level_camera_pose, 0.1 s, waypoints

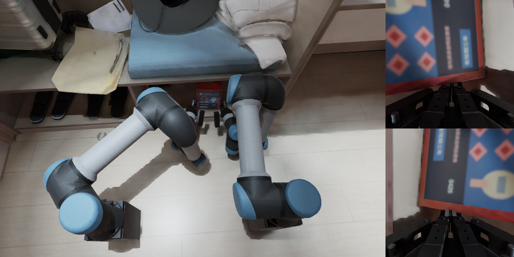R 157 1115 745, -18 42 89, -8 -91 42, 1. L 1 1120 758, 20 43 88, -10 90 -42, 1. Camera 1175, -1 89 46, 100 1 0
R539779436482542589492409542001 L500780440520543588490590458001

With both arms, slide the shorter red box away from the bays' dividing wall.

R544779436481542589491409541000 L507780440521543588490590459000
